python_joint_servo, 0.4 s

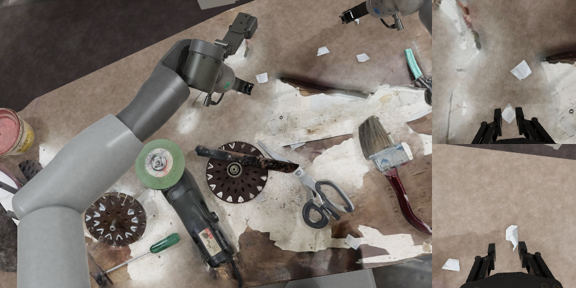R joints 61 32 -68 -49 67 51 1, 637 -264 46, 45 13 -88, 27 -96 0, 32. L joints -71 15 88 -64 -106 58 31, 524 20 46, 23 -16 -96, -56 -83 0, 20. Camera 158 -47 850, 29 17 -94, -16 -96 -22
right.servo_j([1.057, 0.561, -1.190, -0.863, 1.177, 0.891, 0.019])
right.gripper.move(0.032)
left.servo_j([-1.235, 0.262, 1.541, -1.111, -1.853, 1.017, 0.549])
left.gripper.move(0.020)

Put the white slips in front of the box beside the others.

right.servo_j([1.078, 0.558, -1.216, -0.820, 1.157, 0.878, 0.073])
left.servo_j([-1.276, 0.143, 1.618, -1.016, -1.888, 0.988, 0.517])
left.gripper.move(0.015)
